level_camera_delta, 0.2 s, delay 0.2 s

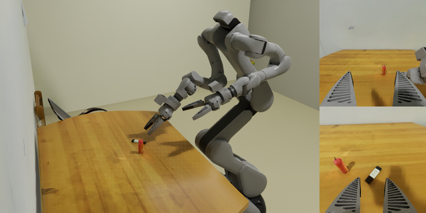R -66 766 1712, -67 71 -20, -28 1 96, 68. L 150 612 1577, -88 35 -31, -34 -2 94, 119. Camera 839, 0 34 94, 100 0 0

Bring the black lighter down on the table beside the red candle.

R496508495500500499499 L500500500500500500499
